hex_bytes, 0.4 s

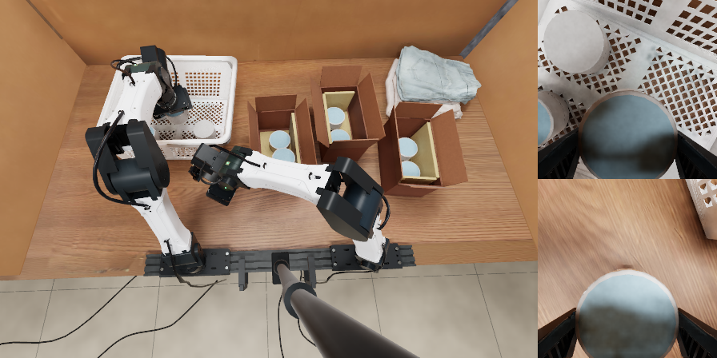R -139 720 236, -30 94 13, 39 0 92, 72. L -304 685 485, -13 94 30, 93 1 36, 72. Camera 790, 0 94 34, 100 0 0

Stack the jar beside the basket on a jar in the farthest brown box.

87C8016E07EF80B80DA9F7F78037FD800800800AA0
